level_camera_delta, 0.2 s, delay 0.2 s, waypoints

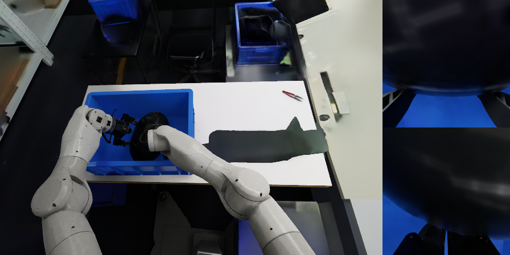R -179 839 325, -17 94 30, -7 -31 95, 0. L -345 834 379, 33 94 11, -28 21 -94, 82. Camera 874, -7 90 43, 100 8 0

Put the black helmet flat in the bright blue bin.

R490496500502497503500 L510504500501503497500
